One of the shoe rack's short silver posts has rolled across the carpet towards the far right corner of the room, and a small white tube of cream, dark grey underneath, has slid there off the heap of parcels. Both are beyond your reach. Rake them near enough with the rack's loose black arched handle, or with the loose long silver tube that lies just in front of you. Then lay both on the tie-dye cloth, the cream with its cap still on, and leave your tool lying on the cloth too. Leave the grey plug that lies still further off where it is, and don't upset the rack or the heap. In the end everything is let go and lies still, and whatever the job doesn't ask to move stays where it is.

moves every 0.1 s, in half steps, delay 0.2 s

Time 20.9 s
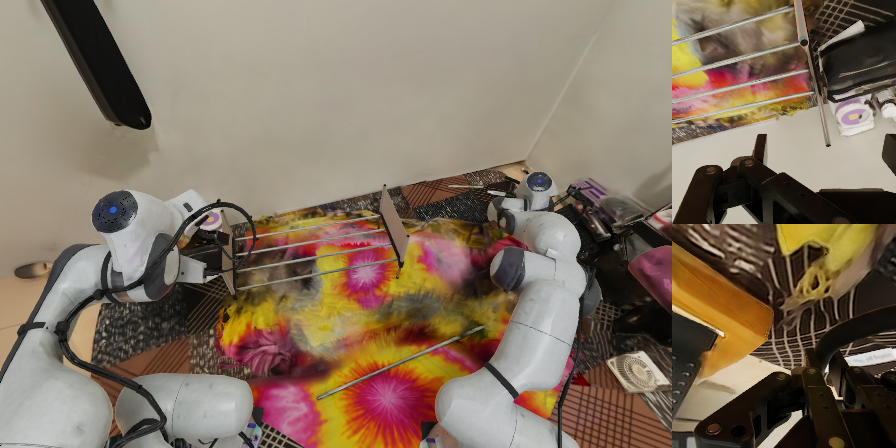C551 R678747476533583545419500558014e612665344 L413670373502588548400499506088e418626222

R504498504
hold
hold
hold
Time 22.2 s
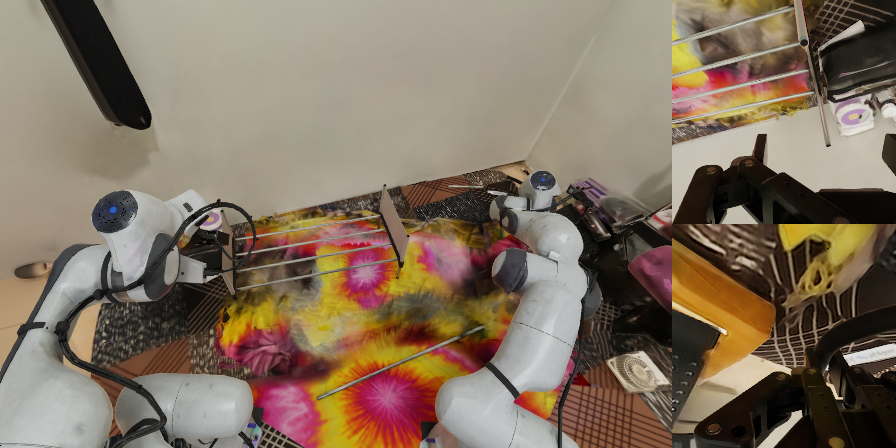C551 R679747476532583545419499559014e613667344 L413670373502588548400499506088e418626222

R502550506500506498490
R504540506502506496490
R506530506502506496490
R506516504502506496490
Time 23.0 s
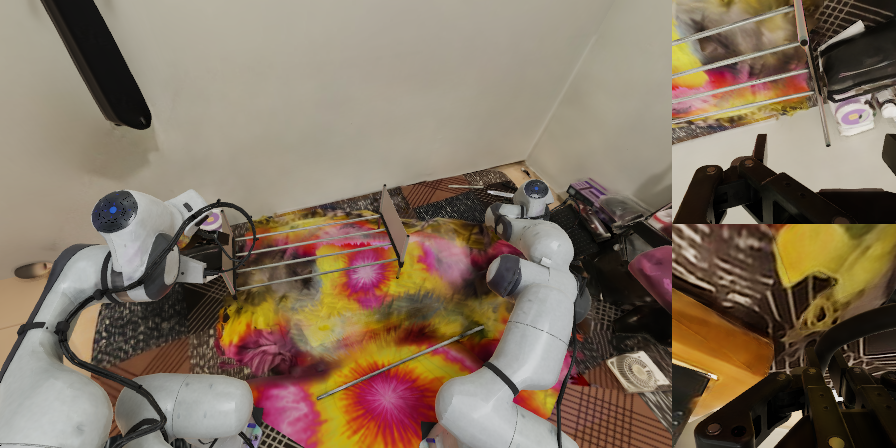C551 R679758476531584544420499559014e613675345 L413670373502588548400499506088e418626222

R491498476502502496490
R484496463
R479492449498500498490
R474488429496498498490
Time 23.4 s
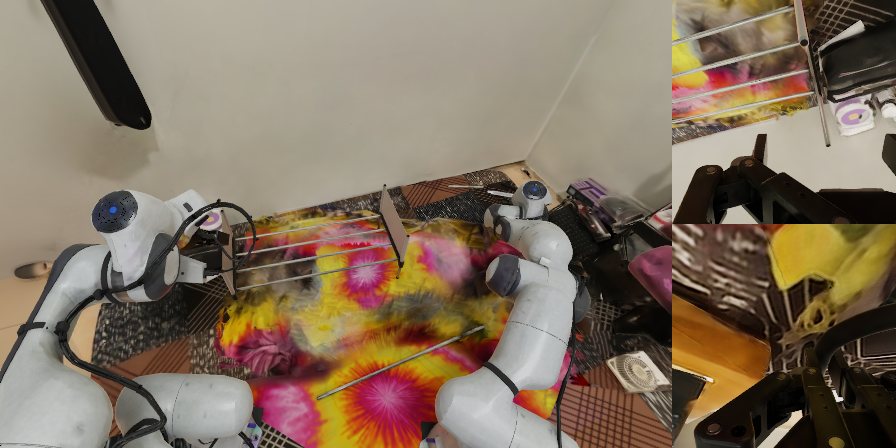C551 R678758477532583545419498559014e613674345 L413670373502588548400499506088e418626222

R469484414494496500490
R470482396494490500490
R473482381494484502490
R459482378494482502490
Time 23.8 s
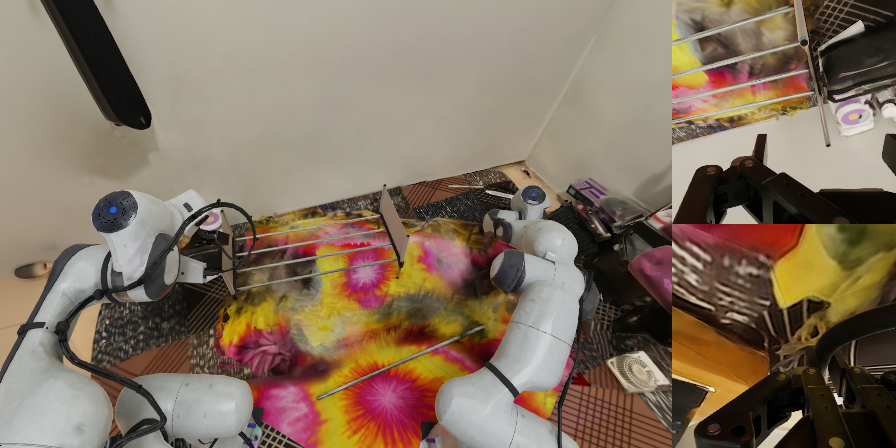C551 R675759473531583546417499556014e613666343 L413670373502588548400499506088e418626222

R443480381494482504490
R416482395494490502490
R394482406494496502490
R381482417494502502490
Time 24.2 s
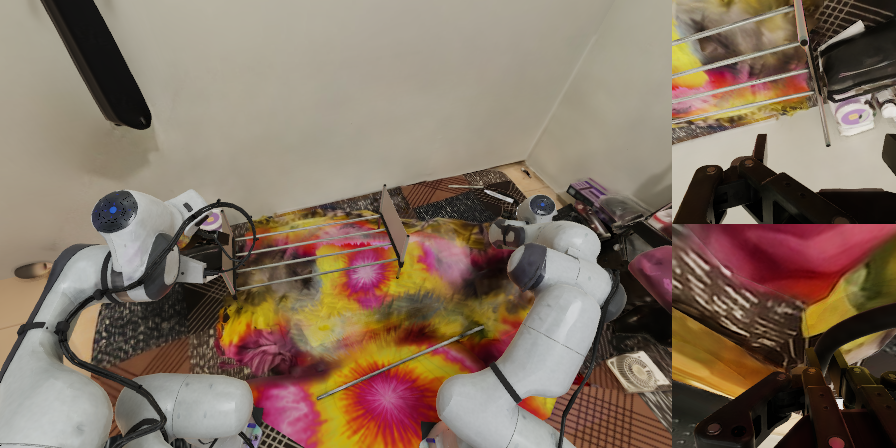C551 R672758460526584547413499550014e614652338 L413670373502588548400499506088e418626222

R381482419496508502490
R387482422496510500490
R391482424496508500490
R396482430498506500490
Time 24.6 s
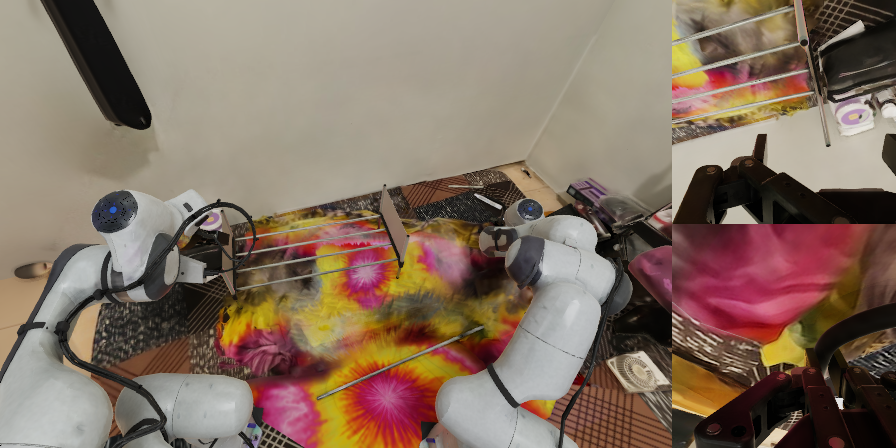C551 R657757455525585546412499548014e609643337 L413670373502588548400499506088e418626222

R398480436
R399480444500502502490
R399480452500500502490
R399480458500498502490
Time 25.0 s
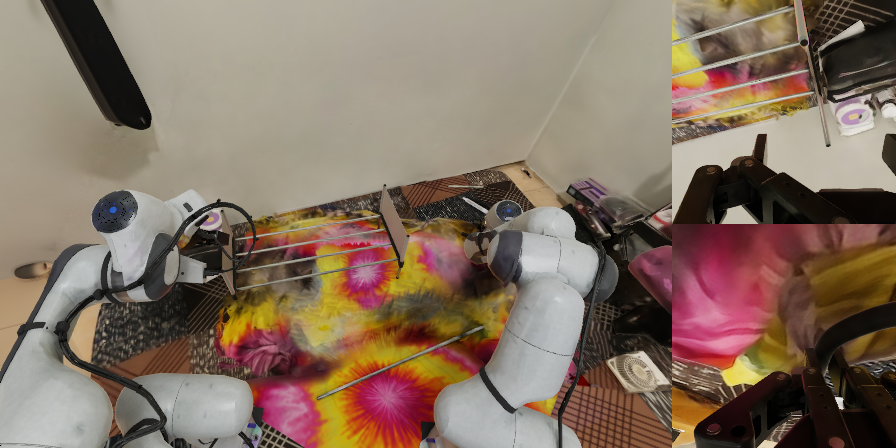C551 R641757451525586544412501548014e598637337 L413670373502588548400499506088e418626222

R400480460500498502490
R400480462500496502490
R402480464502496502490
R402480464502496502490
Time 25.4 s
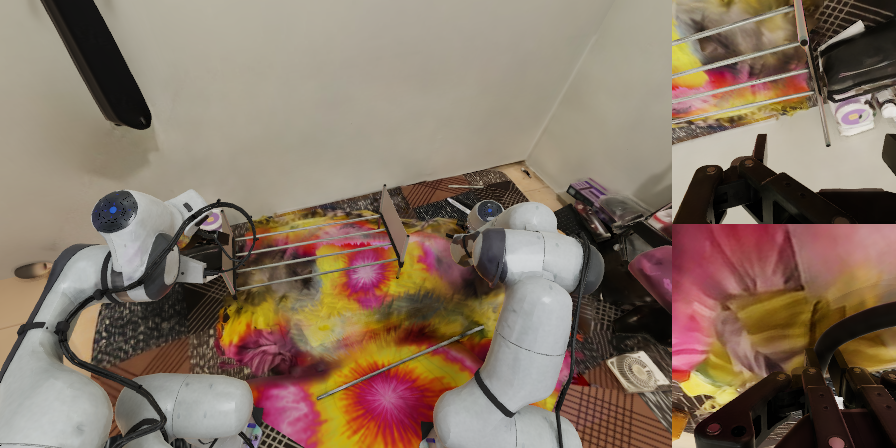C551 R625757450523587544411501545014e589634338 L413670373502588548400499506088e418626222

R404480463502498502490
R408480463502498502490
R412480465502498502490
R436474464
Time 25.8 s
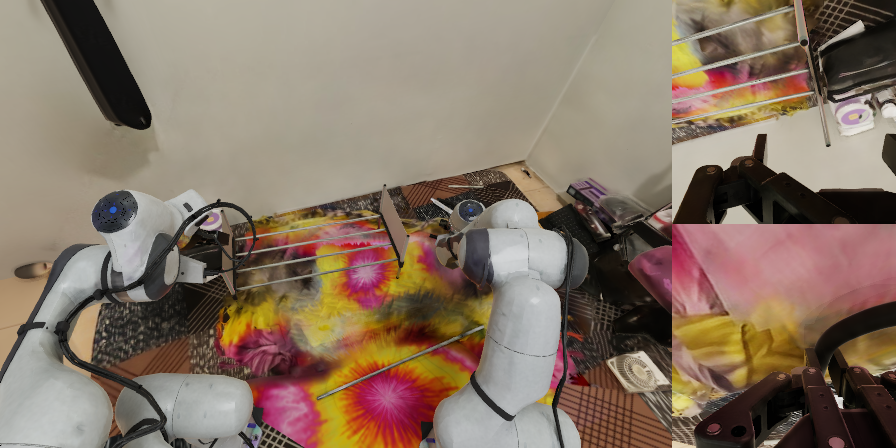C551 R608757451521587545408501540014e581632338 L413670373502588548400499506088e418626222

R458470464502500502490
R488450465
R506434464
R520420465500506502490
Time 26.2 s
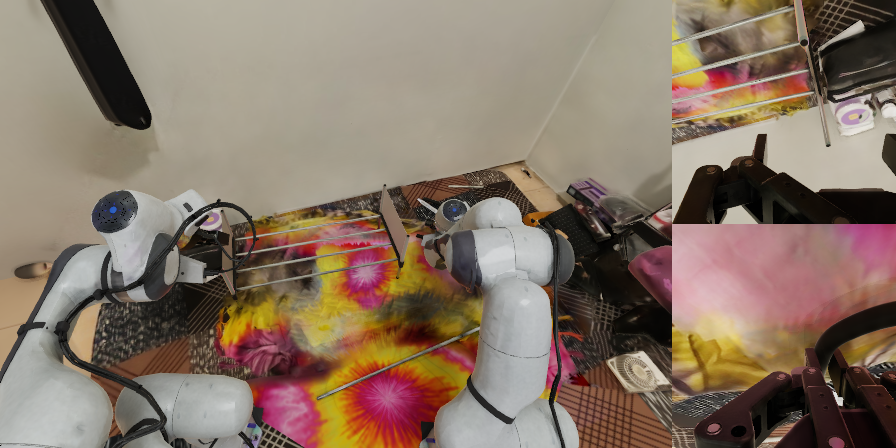C551 R596756451519587546407501537014e575630337 L413670373502588548400499506088e418626222

R526414466498506502490
R537426476
R549442485498500502490
R568468502
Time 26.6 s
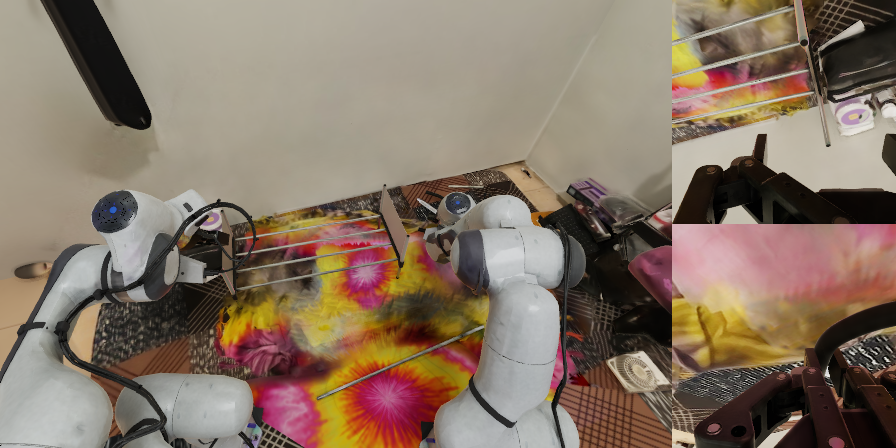C551 R598747452520586547408501538014e577626334 L413670373502588548400499506088e418626222

R583488519500498502490
R598502538502496500490
R609514556
R618522571502496502490
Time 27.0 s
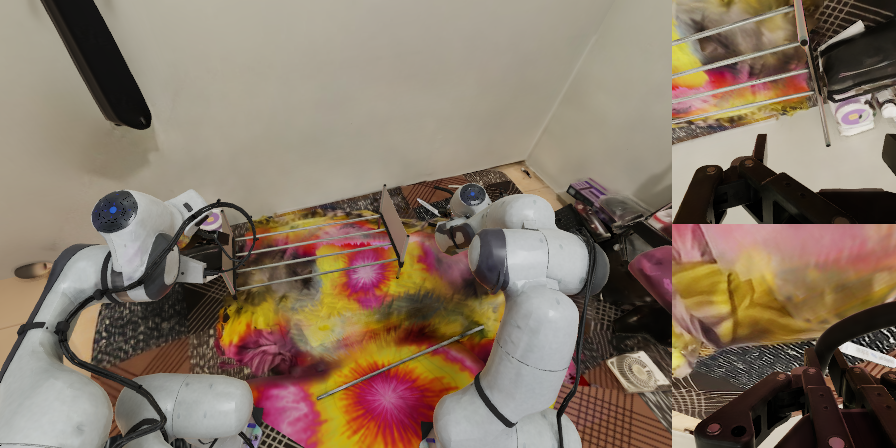C551 R608741454519586547407501536014e585625331 L413670373502588548400499506088e418626222

R623526581502496502490
R621526585502496502490
R617524585504496502490
R607522580504496502490
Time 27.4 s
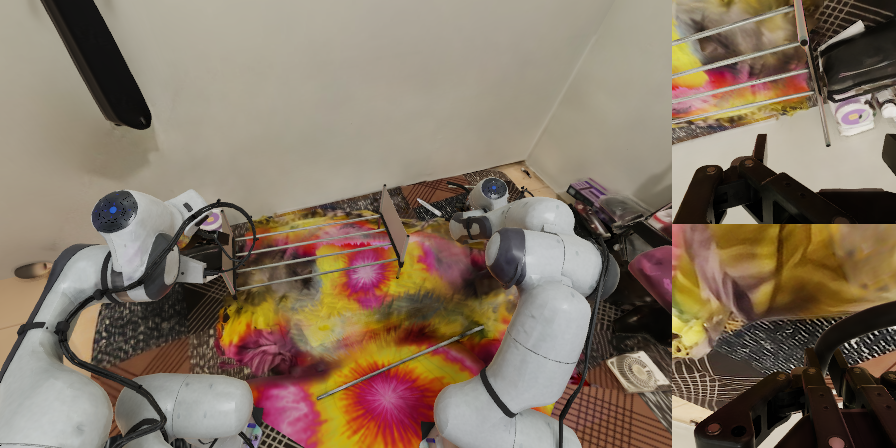C551 R625743463518586547406502533014e596633335 L413670373502588548400499506088e418626222

R597520577504496502490
R586518571
R580514568504496502490
R570512562
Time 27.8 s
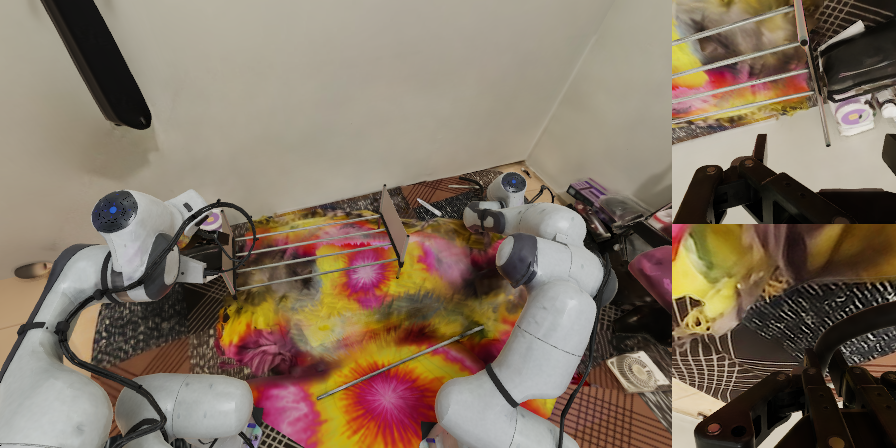C551 R642745474518586548405502530014e606646339 L413670373502588548400499506088e418626222

R563512556
R551512547504498502490
R540510540
R528508532
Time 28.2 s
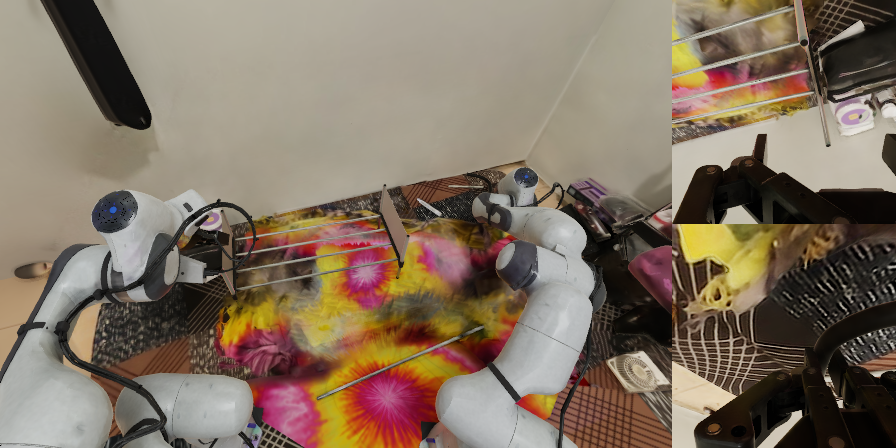C551 R653747481517586549404503529014e611659342 L413670373502588548400499506088e418626222

R517506525
R511502519
R507502516502498502490
R501500512
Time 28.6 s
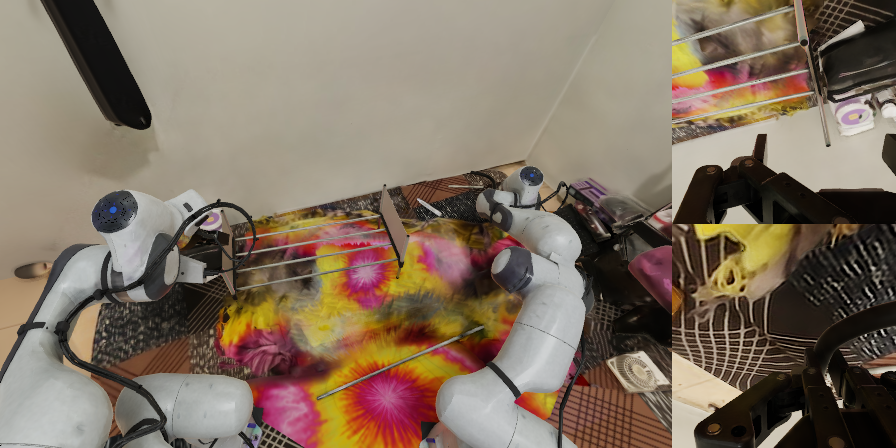C551 R659748485517585550404502528014e612668344 L413670373502588548400499506088e418626222

R497500510
R492500506
R490502505
R490502505
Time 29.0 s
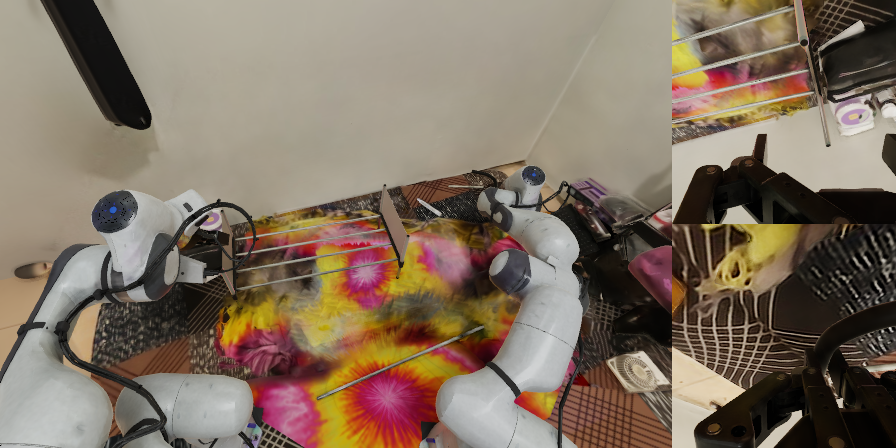C551 R660748486517585550404502528014e612671345 L413670373502588548400499506088e418626222

R490502505
R490500505
R490500505
R490502503
R488502503
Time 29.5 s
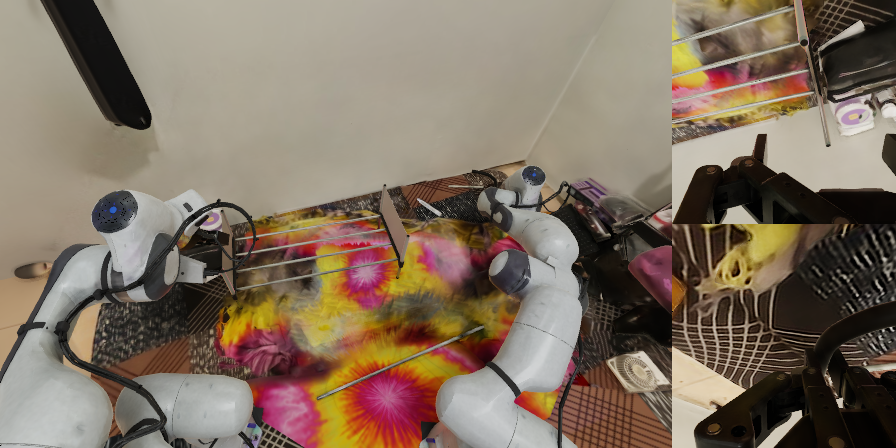C551 R660748486517585550404502528014e612672345 L413670373502588548400499506088e418626222

R488502503
R488502503
R488502503
R488506503
R488512503498498500490
R490526503496498498490
R490538505496498496490
R494544506496498496490
R498546506498498494490
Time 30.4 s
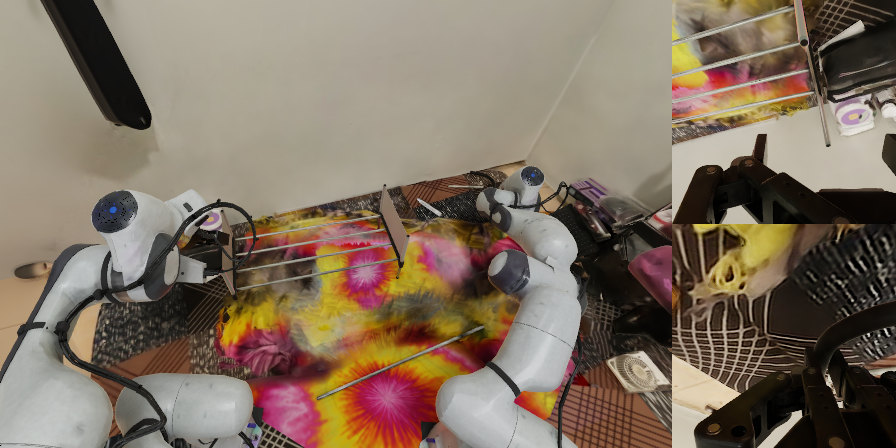C551 R659750486516585550404502527014e612673345 L413670373502588548400499506088e418626222

R502538506498500494490
R506532504500500494490
R506518504500500494490
R506506504500500494490
